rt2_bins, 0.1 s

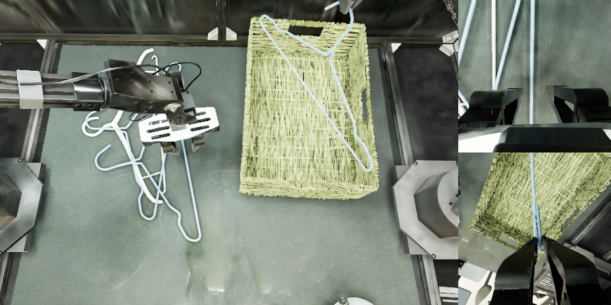R 253 -196 324, -8 8 -99, 47 -88 -11, 2. L 127 75 36, 0 -2 -100, 24 -97 2, 28. Camera -117 -18 710, 33 -1 -94, 1 -100 1

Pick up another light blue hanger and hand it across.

0 129 127 121 128 128 127 255 128 128 126 129 128 127 117
